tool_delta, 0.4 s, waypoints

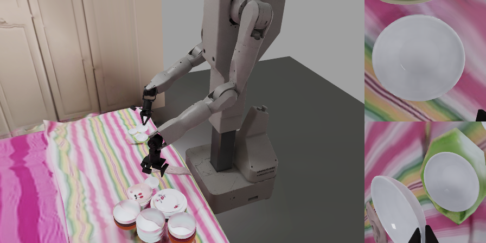R -242 1206 1739, -17 77 -61, 20 64 75, 4. L -151 1250 1335, -7 100 -2, -93 -6 37, 89. Base. Camera 1315, 0 56 83, 100 0 0

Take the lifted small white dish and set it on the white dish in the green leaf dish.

R498503500499499499497 L501500500500500500501 B500500500
